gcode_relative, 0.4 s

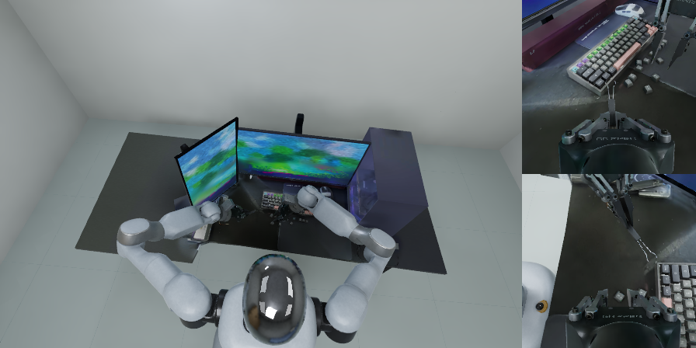R 503 -25 92, 1 47 -88, 100 -1 0, 30. L 529 112 80, 40 -58 -71, -84 -54 -3, 10. Camera -105 38 1426, 55 2 -83, 8 -100 3

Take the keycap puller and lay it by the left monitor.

T1 G91 G1 X26.4 Y-0.8 Z-12.3 A0.3 B0.0 C-5.0 S30.6
T2 G91 G1 X35.0 Y28.0 Z-15.1 A-5.0 B-2.5 C8.8 S0.0
